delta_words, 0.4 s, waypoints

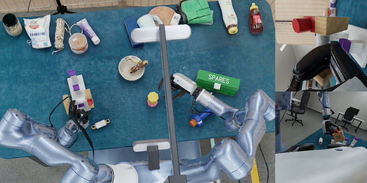R 98 1306 481, -89 17 -42, -45 -29 84, 28, tips -6 95 116, -23 116 143, -25 79 89, -39 79 74, -58 82 68. L -268 1386 470, -29 2 96, 3 100 -1, 23, tips 2 97 118, 24 117 144, 24 77 86, 39 75 74, 56 75 66. Camera 1474, 0 94 35, 100 0 0

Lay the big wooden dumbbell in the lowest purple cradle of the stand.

R right 0 tipaway 0 open 7t500501499i500500500m500500500 L right 2 down 14 away 1 tipright 1 close 23t500499501i500500500m500500500
